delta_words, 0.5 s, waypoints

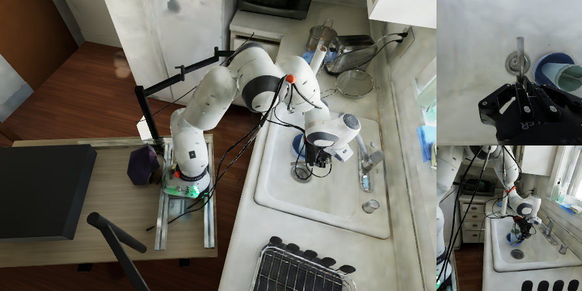R 460 979 544, -3 100 8, 10 -8 99, 12. Camera 981, 0 84 54, 100 0 0

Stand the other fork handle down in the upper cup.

R right 10 up 74 away 75 tipaway 7 ccw 33 tipright 24 close 12
